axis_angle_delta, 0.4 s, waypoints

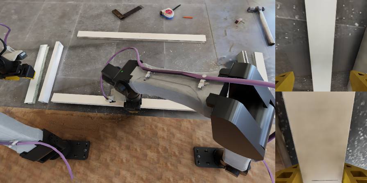R 204 37 37, -1 0 -100, 100 -2 -1, 40. L 297 554 72, -2 0 -100, 12 -99 0, 65. Camera 51 1 566, 37 4 -93, 5 -100 -3

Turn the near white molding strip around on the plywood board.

right position: 0.0 -0.3 -1.5; rotation: 0.13 -0.19 -0.97 0.6; gripper: 2.0
left position: 0.0 0.0 -4.1; rotation: 0.08 -0.29 -0.95 0.9; gripper: 6.5
